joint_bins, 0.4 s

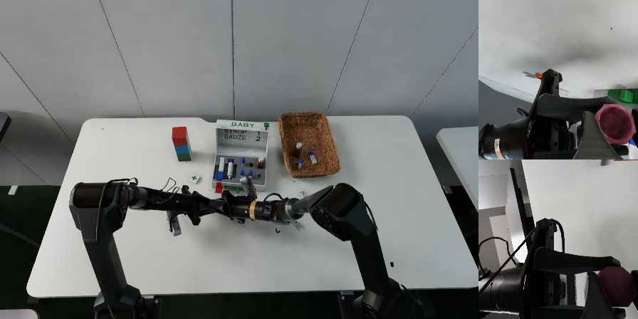R joints 42 129 -58 -39 -48 106, 313 104 75, 29 88 -37, -19 -33 -92, 27. L joints 0 119 -46 -85 56 -47, 310 120 75, 12 -83 -54, 89 33 -31, 31. Camera -89 43 963, 55 -2 -84, -2 -100 1

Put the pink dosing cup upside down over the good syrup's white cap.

128 128 128 128 130 128 44 128 128 127 128 128 127 105
